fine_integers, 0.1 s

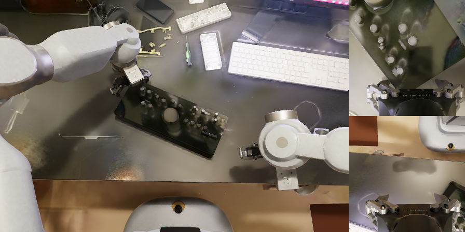R 284 -241 158, 11 -15 -98, -7 99 -16, 102. L 532 167 12, -4 3 -100, -51 86 4, 102. Camera 144 4 962, 29 1 -96, 1 -100 -1
28426,-24085,15790,-1224,30235,-2309,10180,53196,16655,1154,8187,-29978,-567,10180

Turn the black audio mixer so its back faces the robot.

28326,-24061,15869,-1266,30244,-2300,10180,52418,17046,1317,8185,-29987,-565,10180
